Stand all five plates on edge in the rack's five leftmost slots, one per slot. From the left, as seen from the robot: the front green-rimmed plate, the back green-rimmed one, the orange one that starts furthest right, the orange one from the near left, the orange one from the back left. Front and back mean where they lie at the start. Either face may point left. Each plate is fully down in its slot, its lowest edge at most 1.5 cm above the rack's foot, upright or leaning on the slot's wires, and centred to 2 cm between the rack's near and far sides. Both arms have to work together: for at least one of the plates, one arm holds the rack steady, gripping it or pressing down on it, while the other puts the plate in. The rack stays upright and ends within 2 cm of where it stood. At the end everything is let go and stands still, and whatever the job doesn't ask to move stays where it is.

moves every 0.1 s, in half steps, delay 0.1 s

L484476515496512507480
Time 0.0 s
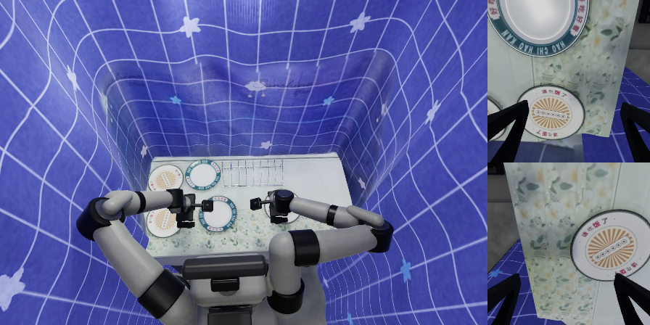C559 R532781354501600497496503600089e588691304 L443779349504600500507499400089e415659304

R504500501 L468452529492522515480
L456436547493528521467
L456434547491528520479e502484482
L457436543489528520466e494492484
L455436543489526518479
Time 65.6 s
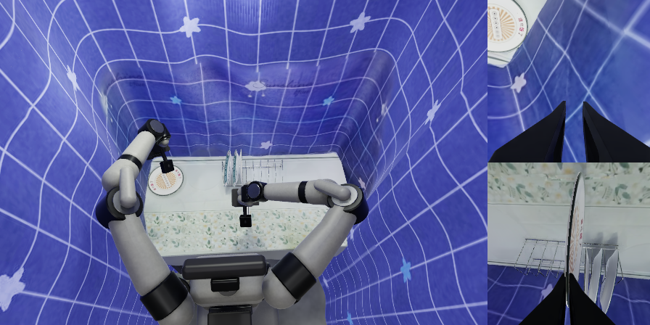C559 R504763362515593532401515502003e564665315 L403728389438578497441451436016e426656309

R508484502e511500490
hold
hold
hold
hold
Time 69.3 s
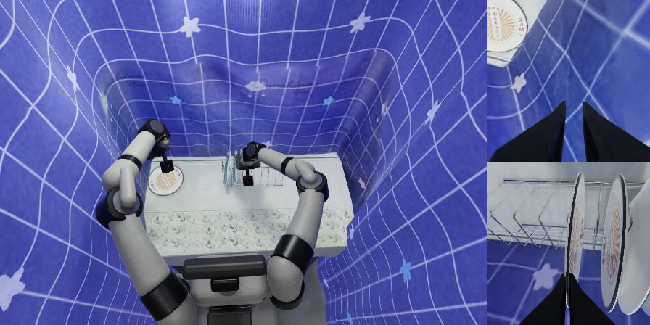C559 R507776411520592534402519504003e548686336 L403728389438578497441451436016e426656309

R495500503
R495498503
R495498503
hold
hold
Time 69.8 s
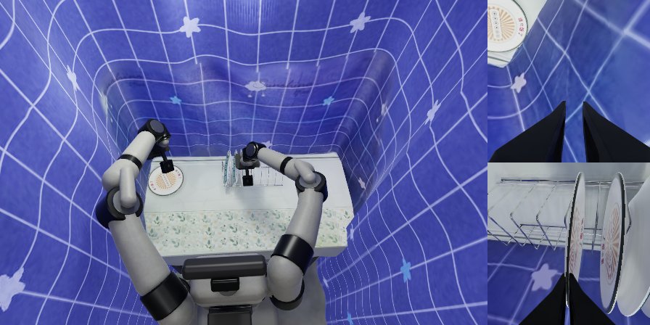C559 R507776411519592534402519504003e548686337 L403728389438578497441451436016e426656309

hold
R500500500502500500514 L502512500498506501500
R500500500502500500511 L504524501495512503500
R502502499500500500509 L504534501495516503500
L508538500494516501500
L506524499496510501500
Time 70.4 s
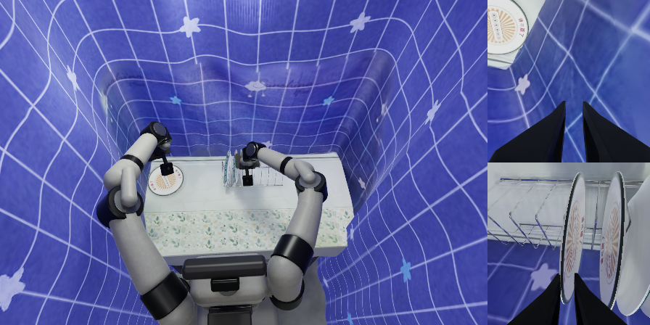C559 R507776411519592534402519504012e548686337 L403732390436577500438449441016e426656310

R497490495 L506522499496510501500
R496478491 L506528499496512501500
R500470490 L508536500496514501500
R506468491 L509536498493516502500
R508476494 L506530499496512501500
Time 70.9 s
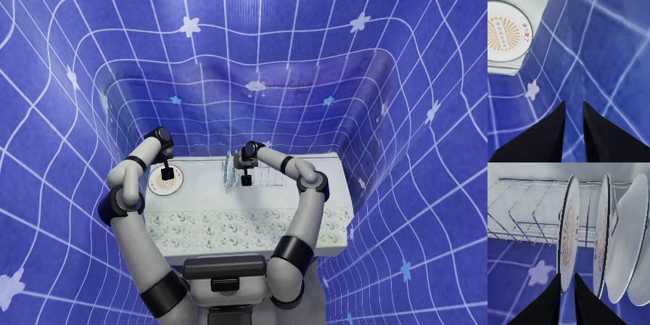C559 R505773409517592535402517502012e549684336 L405738390436576504433446449016e426658312

R511488497501502504500 L506528499496512501500e486512505
R515496495499504512500 L504532499495514503500e486514507
R521500497499506514500 L505534497494514501500
R521500497499508514500 L502532499496512501500
R511500497499506514500 L502528499496510501500
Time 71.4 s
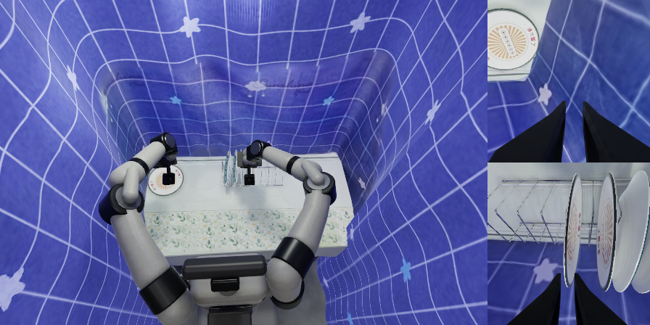C559 R508770409512593535401511504012e553682333 L406744391435575509429443459016e425660313

R511504497499506514505 L505530497496512501500
R513504497498506516505 L508532500496514501500
R517506498498506518500 L509534498494514501500
R517504498498506518500 L509534498494514501500
R515504497499506514500 L506528499496512501500
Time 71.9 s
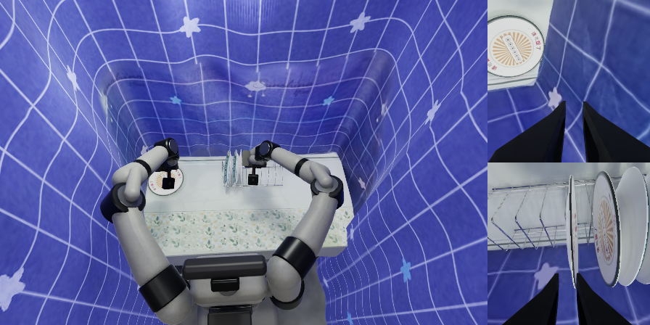C559 R511770408501594534400498508016e558682331 L407751391435575514426442468016e425662315

R512506495498506516500 L507530498496512501500e488514507
R511504497498506518500 L506532499495514503500e488516507
R517506498498506518500 L507536498496514501500
R519506498498506518500 L502532499496512501500
R515506497497506514500 L505528497496510499500
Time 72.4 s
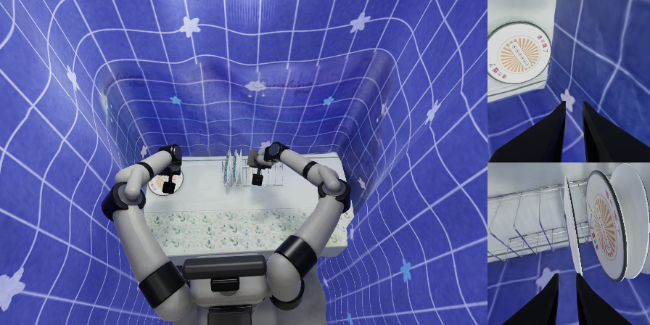C559 R513771408489593534402484512016e563683328 L409758391435574519424439478016e424665317

R515506495497506514507 L503528497496512501500
R513504497498506516507 L507532498496514501500
R519506496498506518500 L509536498494514501500
R518506494498506518500 L510536500494514501500
R514506495497504514500 L508528500496512501500
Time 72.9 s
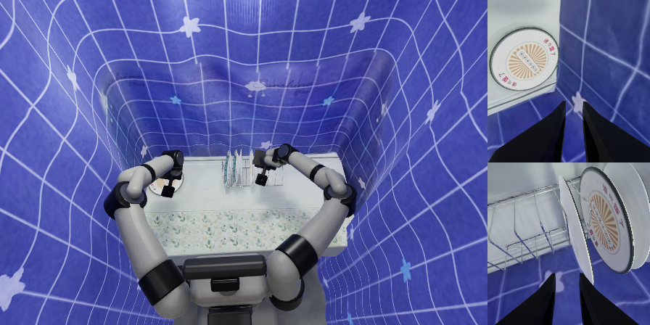C559 R517771408478591534406471516022e566685326 L409765391437574523423438488016e423668319

R514506495497504514500 L506528499496512501500e490518508
R513504497498504518500 L502530500495512503500e488520507
R519506496498506518500 L505534497496512501500
R527510498496508516500 L503534495496514501500
R521508497497506514500 L507528498496512501500
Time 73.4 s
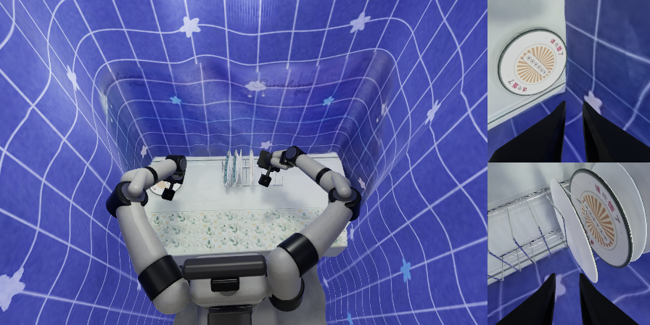C559 R519772408466588534411458519022e570687325 L411771392438573527423436498016e422672321

R517506498496506516506 L505530497496512501500
R519504498496506518506 L510530500496514501500
R521506499498508518500 L506532499496514501500
R523508497498508516500 L506534499494514501500
R519508496497506514500 L506528501496510501500
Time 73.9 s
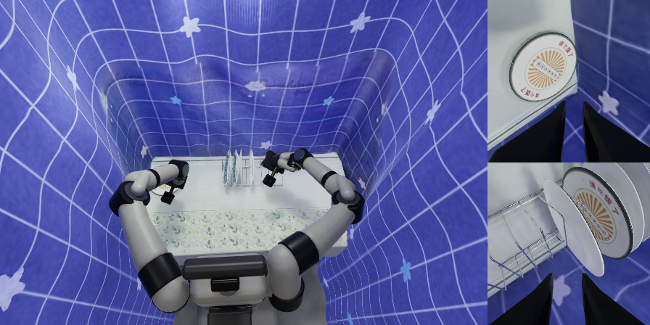C559 R521773407455582535419446523027e572689323 L412778392440574531425435510016e423675323

R519506498497506514500 L504528501496510501500e492522506
R519504498498506516500 L504530501496512501500e488524505
R521506497498506518500 L504534499496512501500
R523508497496506518500 L499534496496512501500
R519508498497506514500 L502526499496512501500
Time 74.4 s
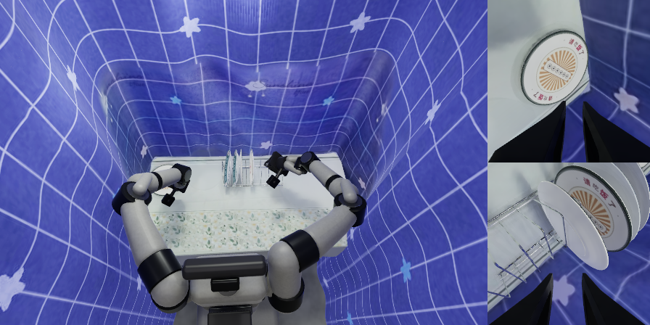C559 R525773407446576536428436526027e574692322 L413785393443574535427434519016e422680325

R523508497498504508500 L502522499496510501500
R530510497499502506500 L503520503498508501500
R537510499 L504522501498508501500
R540514497498504501500 L502524500496510501500
R536514496 L504524501496510499500e491518502
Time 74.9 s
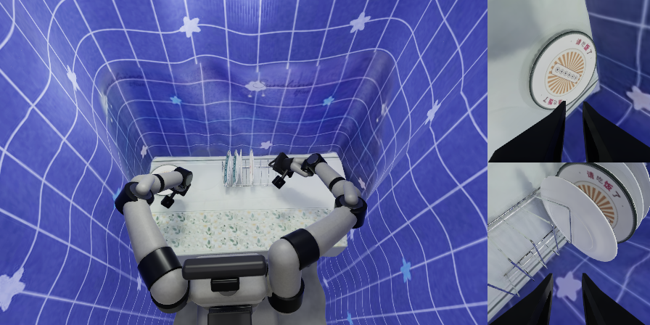C559 R530775407441572537433431528027e575694322 L414790392445574538430434527016e422683326

R535512498497502503500 L502522500498508501500e489520502
R535512498 L500522498496506499500
R535514498 L495520497496508501500
R530516495 L498518500498508501500
R532516497e509520496 L498518500498508501500
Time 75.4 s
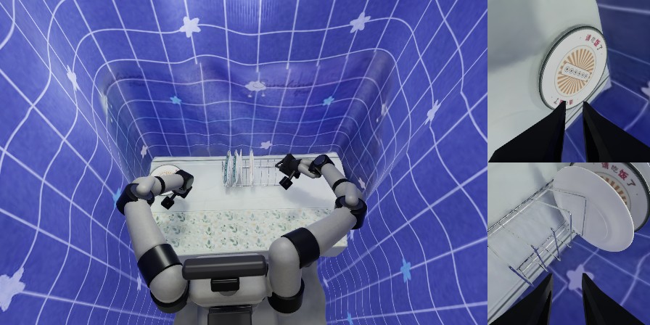C559 R538777407441572537434431529027e576697322 L415795393447575541432434534016e422687327

R532516497e511522497 L502522499496508501500
R534520494 L502520500498508501500
R535524490 L502520500498508501500
R534520496 L502520500498508500500
R531514499 L502520500498508500500
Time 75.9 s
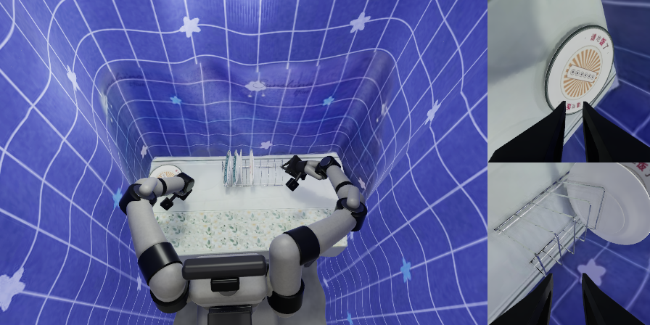C559 R545780407441572537434431529027e577701322 L415799393449575542436434539016e422689328

R516522500 L502520500496508501500
R508530502e501536504 L502524500496510501500e495522503
R503534505e501542506 L503526503498512501500e493524502
R506538499 L502528499496508501500
R503540495 L497522497496506501500
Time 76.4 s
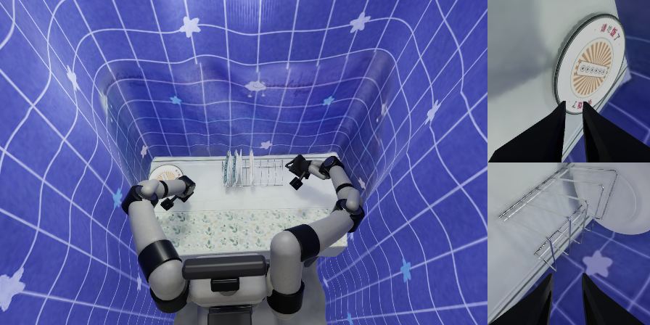C559 R549783410441571538434430528027e577706323 L416804394452575545440434546016e422693329

R504532499 L500518500496508501500
R503520505 L502518499498508501500
R497518503e500528500 L500516500498506501500
R491518502e503530495 L500514500498506500500
R489524493 L501510502e492512498
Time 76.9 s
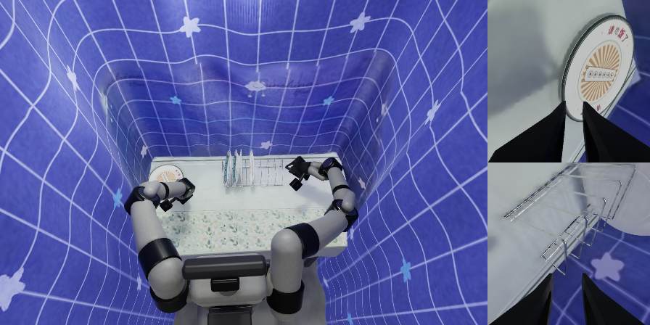C559 R549788412440570539435429528027e575712325 L416808394453576546443435550016e423696330

R494524492 L500510500498504500500
R490516498 L497510497
R491510502 L493508496498502501500
R498514501 L492508498
R500514500e501520496 L494506499
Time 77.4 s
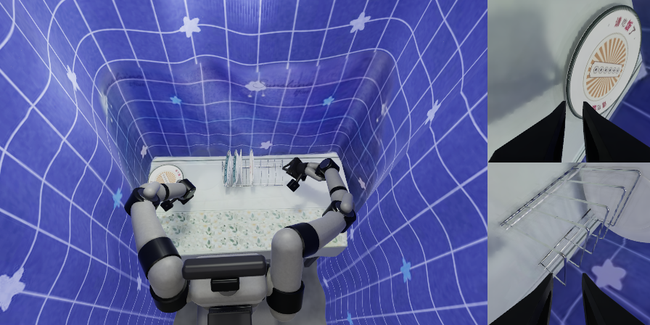C559 R547791412440571538435430528027e574715326 L417810395455576547445435552016e422698330

R497514497e503522495 L497508497498502501500
R494516492 L499508498
R496518493 L498508500498504500500
R497512497 L498508500
R496508501 L497508497498504501500
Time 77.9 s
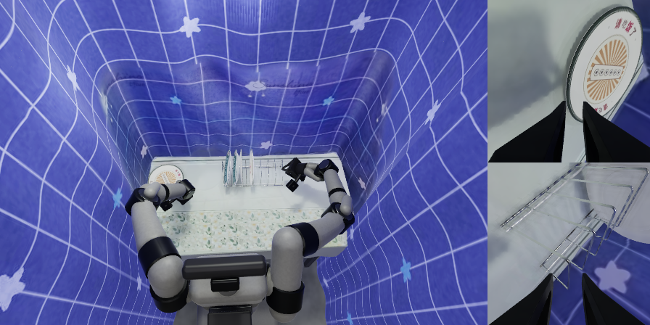C559 R546793413440571538435430529027e574718325 L416811395456576547446435554016e423699330

R498512500 L500506500
R499512498e501518496 L500508500
R497512497e501520496 L502506500e492510498
R494516492 L500508498498504500500e492508498
R496514493 L495506497
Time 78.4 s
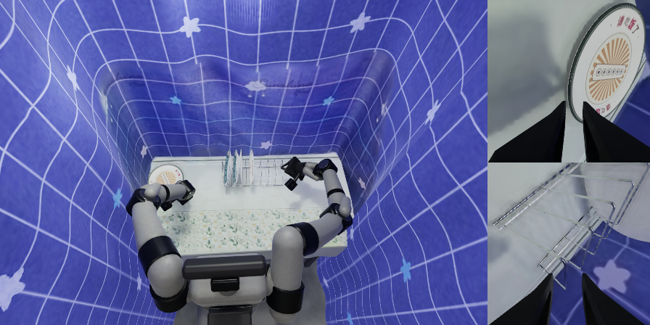C559 R545794414441571538435430529027e573721326 L416812396456576548448435555016e423700330

R497508497 L493504494
R500506498 L494502499
R501506496 L496502499
R503506495 L499502498
R503506495
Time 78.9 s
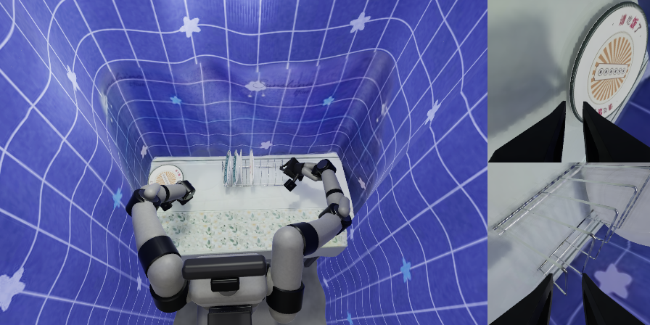C559 R544795414440571537435430529027e573721326 L416813395457577548448436556016e422701330

R503506495
R503504497
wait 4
L498502500
L495504503
L493506502
L495506505
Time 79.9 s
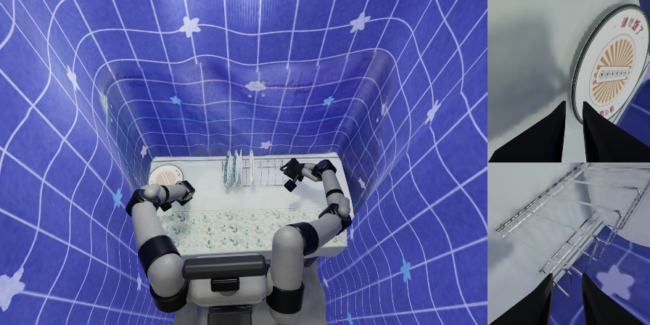C559 R545795413440571537435430529027e573721326 L415813395457577547448436556016e422701330

L499506506502500500500
L501504506
L504504507
L503504511
Re503510495 L505504512
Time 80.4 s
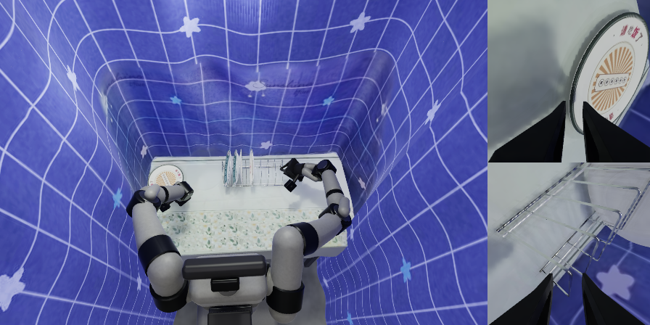C559 R545795413440571537435430529027e573722326 L413815395455576547448435556016e422703330

Re503512495 L508504508
R494500499 L508504508
R496500499 L506504510
L505504512
L506504510
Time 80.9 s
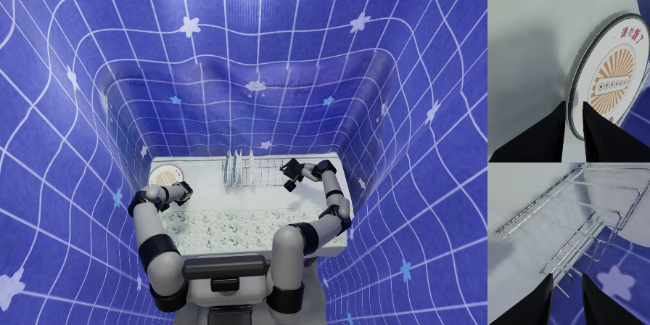C559 R544795413440571537435430530027e573723325 L412816396455576547448435556016e423704330

L508504510
L507504512
L507502512
L510502511
L510502511
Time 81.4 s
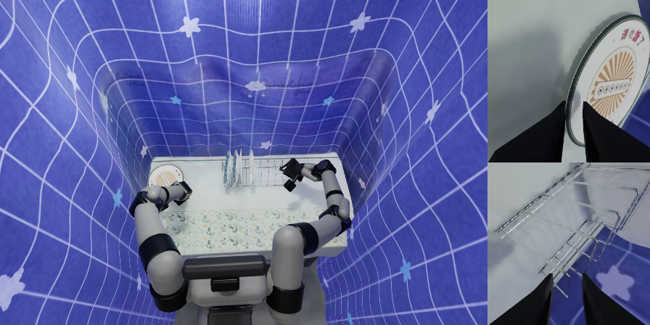C559 R544795413440571537435430529027e573723325 L411817397455576547449435556016e423705330

L510502511
L510502509
L510502509
L510502509
L510502509
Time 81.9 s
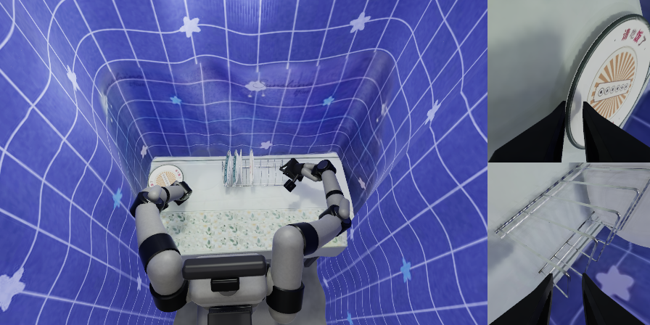C559 R544795414440571537435430529027e573723325 L410818397455576547449435556016e423706331

L500500500500500500500
hold
hold
L503498503
R500500500500500500473 L503498503500500500484
R500500500500500500473 L501500502500500500484
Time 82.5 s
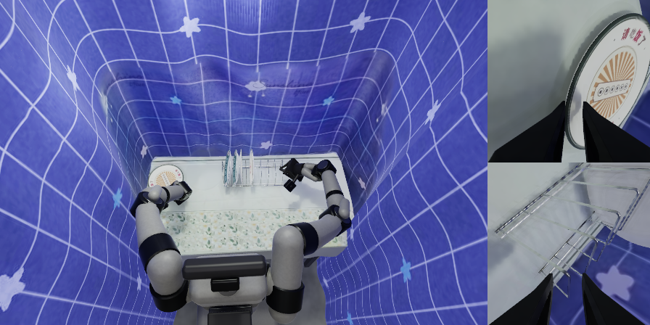C559 R544795413440571537435430529021e573723325 L410818397455576547449435556013e424706331

R500500500500500500486 L503500503500500500492
L502500500500500500492
L502500500500500500492
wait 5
L501480502
L500460502
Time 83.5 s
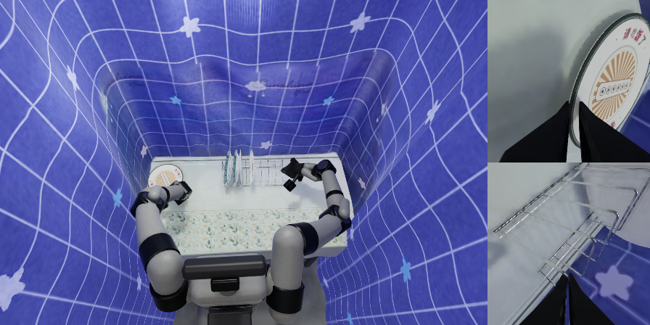C559 R544795414440571537435430529002e573723325 L410817398455576547449435556009e423705330

L494428509
L479414509
L467400519502498500494
L461392526502498500495
L463384524
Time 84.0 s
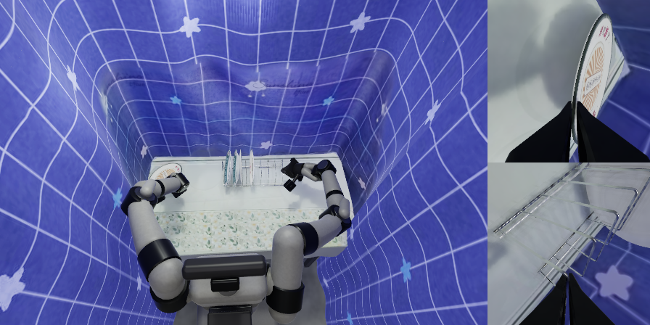C559 R544795414440571537435430529002e573723325 L410800401457576548448435556004e421693328

L471380520502498500500
L495380513502494490500
L510378511506488483500
L536386505508486477498
L555394501508488477498
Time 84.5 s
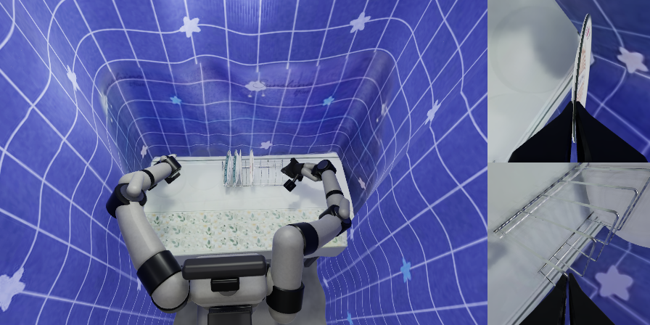C559 R544795414440571537435430529002e573723325 L409773404461579546441440553003e420676322

L574408493506488477498
L578416490506488477498
L583424489508488477498
L583426487510488478498e515454471
L558448491506490485498e513466479
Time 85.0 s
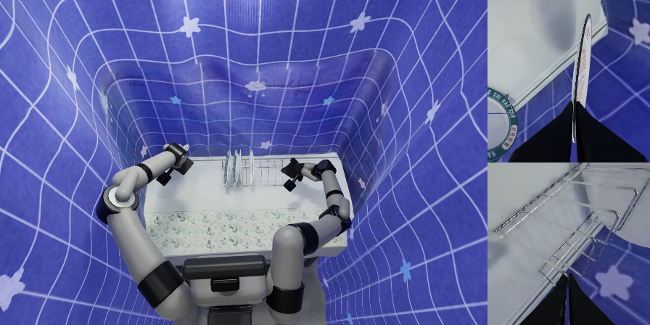C559 R544795414440571537435430529002e573723325 L431754400475585545423454544003e420664315

L531464499506494493498
L523482497503496497498
L524482495503498495498
L527476500505498495498
L527476498503496495498
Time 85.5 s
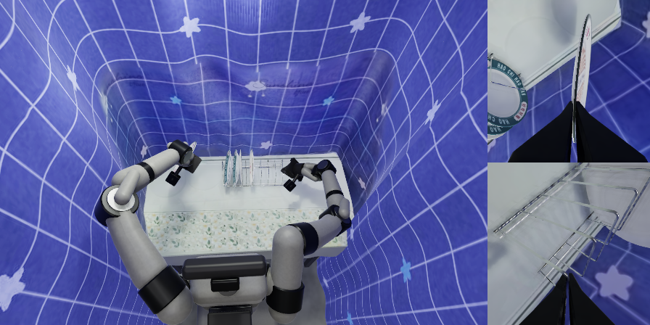C559 R544795414440571537435430529002e573723325 L440749399480586546418459540003e422660312

L523476499503496495498
L521480499503498495498
L523482497503496495498
L523480497505496495498
L527478498505496495498
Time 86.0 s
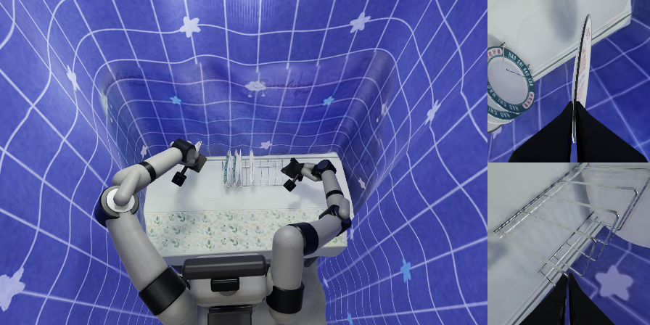C559 R544795414440571537435430529002e573723325 L446746397483587546415463538003e423658311

L527478500506496493498
L524478502506496493498
L527478498504496493498
L525478500503496495498
L522478501505496495498
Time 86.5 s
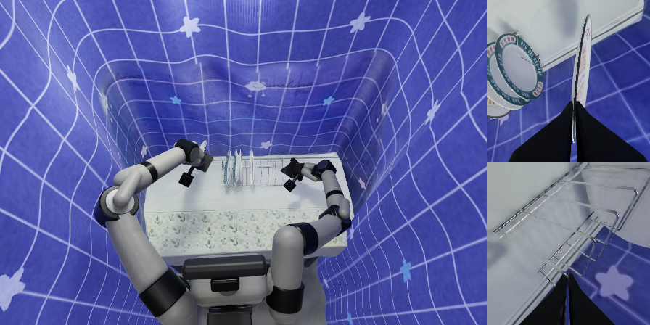C559 R544795414440571537435430529002e573723325 L453743396487588546412468535003e423657310

L523480499505496495498
L528482496504498493498
L527480498504498493498
L527480498503496495498
L527480498505496495498
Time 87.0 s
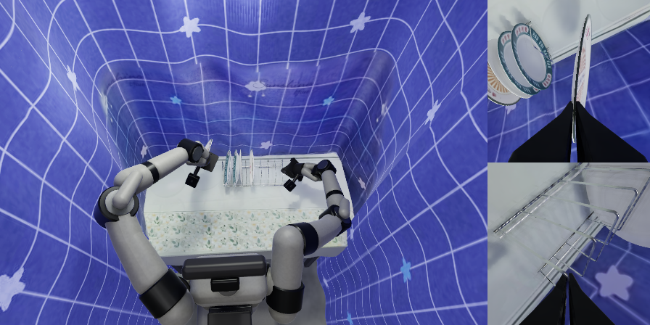C559 R544795414440571537435430529002e573723325 L459741395491588547409473532003e424656310

L529482499506496493498
L532482497504496493498
L525482500503496495498
L527482498505498495498
L530484495505498495498
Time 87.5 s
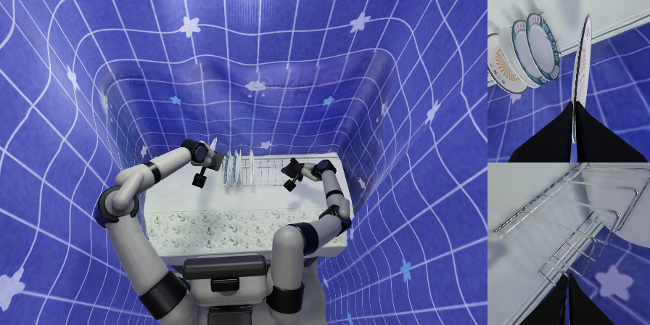C559 R544795414440571537435430529002e573723325 L465738394494587548407478529003e425655309

L532484495503498495498
L531482499503496495498
L532484497504496493498
L532484495504498493498
L530484497503496495498e512488493
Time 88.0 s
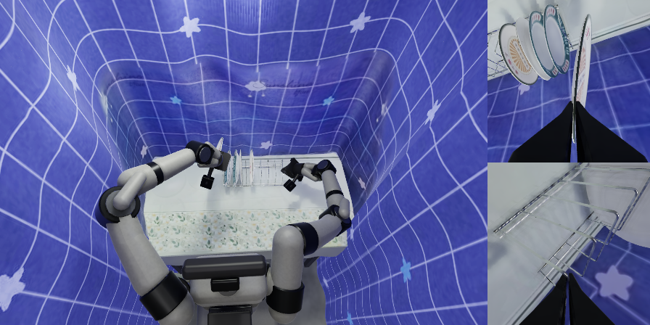C559 R544795414440571537435430529002e573723325 L473736392498587549405483526003e426654309

L525484498505496495498e514488493
L528486496505498495498
L524492495503496495498
L524490495501496494498
L526490494501496494498
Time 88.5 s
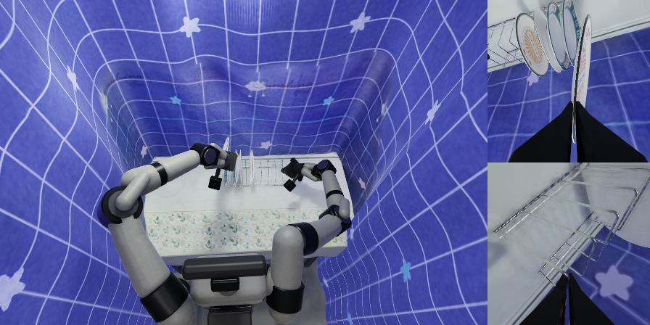C559 R544795414440571537435430529002e573723325 L480735391502586550404488524003e428653308

L532486495503496495498
L532486495503496495498
L532486495503498495498
L528488496503498495498
L528488496503496495498
